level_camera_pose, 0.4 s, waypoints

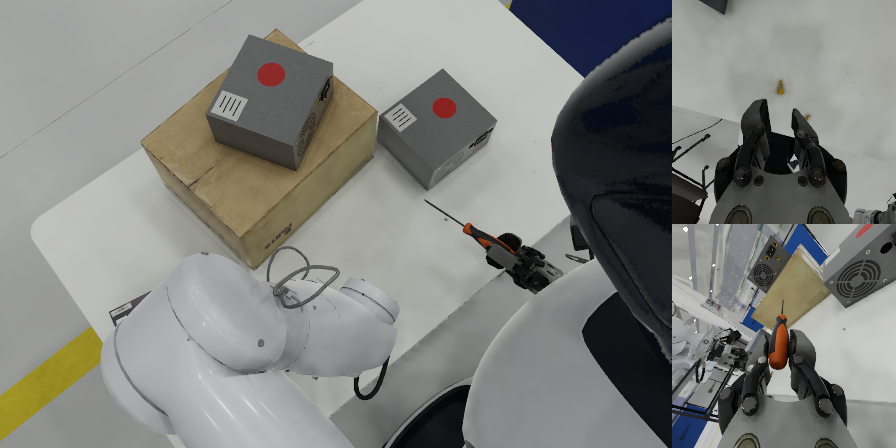R 247 960 327, -82 -7 58, 32 78 54, 24. L -24 1013 187, -18 98 12, 51 -1 86, 27. Camera 1082, 0 93 36, 100 0 0
R562740332418493558532578554024 L494753297482598512551499586027

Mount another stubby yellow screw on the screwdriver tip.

R563741330419493558534576556000 L493756297482598512551499586028
